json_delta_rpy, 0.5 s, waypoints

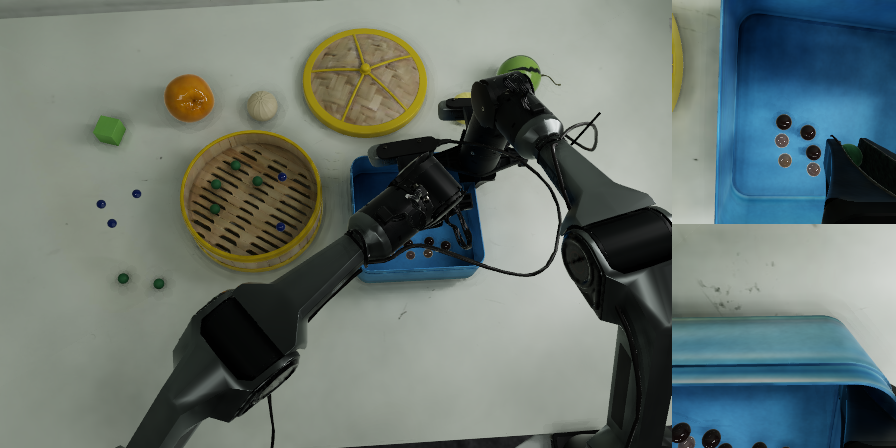R 423 -196 26, -8 0 -100, -2 -100 1, 3. L 353 -94 77, 23 -8 -97, 5 -99 9, 15. Camera 56 34 855, 35 -1 -94, -7 -100 -1

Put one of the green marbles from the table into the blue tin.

{"right": {"position": {"x": 0.0, "y": 0.0, "z": 0.1}, "rotation": {"roll": -0.1, "pitch": 0.0, "yaw": 0.1}, "grip": 0.00}, "left": {"position": {"x": -2.8, "y": -17.4, "z": -43.0}, "rotation": {"roll": 1.6, "pitch": -0.2, "yaw": -0.7}, "grip": 0.09}}
